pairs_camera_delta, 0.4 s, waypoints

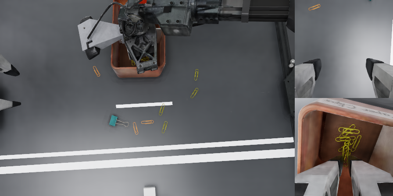R -19 -115 682, 0 20 98, -24 -95 19, 6. L -264 -20 544, 49 12 86, 14 97 -22, 56. Camera 714, 1 -21 -98

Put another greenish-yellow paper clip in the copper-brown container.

R: position x=+1 y=+0 z=+5 rotation rx=-0.2 ry=-0.1 rz=-0.2 grip=-6 | L: position x=+0 y=+0 z=+0 grip=+1
